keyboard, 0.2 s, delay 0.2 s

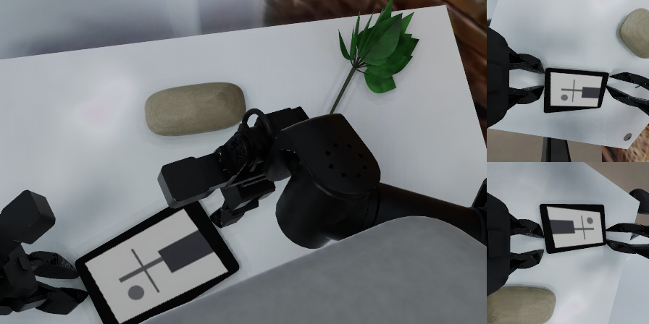R -51 822 179, -36 93 -10, -41 -5 91, 30. L -249 825 58, 43 90 -1, 52 -26 -82, 31. Camera 841, 0 96 29, 100 0 0

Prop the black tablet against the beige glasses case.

R> d1 f1 w2 k6 q3 l3 L> a1 w2 i1 e4 l1 x1
